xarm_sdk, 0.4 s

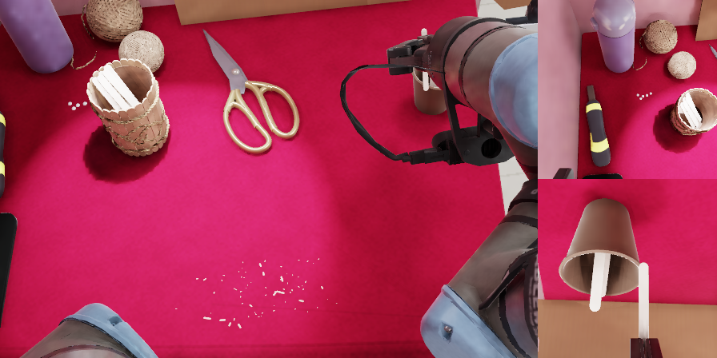R 501 -115 145, 73 15 -67, -20 98 0, 4. L 370 364 409, 45 -1 -89, 3 -100 3, 87. Camera -1 -2 700, 50 9 -86, 5 -100 -8
right.set_servo_cartesian([500.6, -114.7, 144.7, 179.8, 48.0, -168.9])
right.set_gripper_position(42)
left.set_servo_cartesian([370.5, 364.4, 409.4, 178.3, -27.0, 2.4])
left.set_gripper_position(848)

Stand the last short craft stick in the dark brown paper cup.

right.set_servo_cartesian([528.8, -137.2, 149.0, 180.4, 55.9, -179.2])
right.set_gripper_position(0)
left.set_gripper_position(850)
